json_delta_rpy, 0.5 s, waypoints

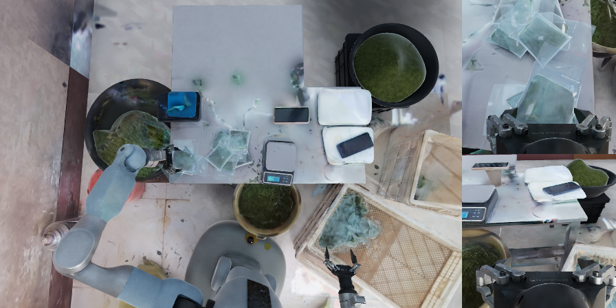R 297 -336 133, 78 20 -59, 26 -97 1, 104. L 415 470 97, 18 -38 -91, -90 -43 0, 90. Camera 420 199 1253, 9 5 -99, 35 -94 -1

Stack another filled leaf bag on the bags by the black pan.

{"left": {"position": {"x": 37.5, "y": -46.3, "z": 43.5}, "rotation": {"roll": -0.9, "pitch": 1.1, "yaw": 14.4}, "grip": 1.00}}
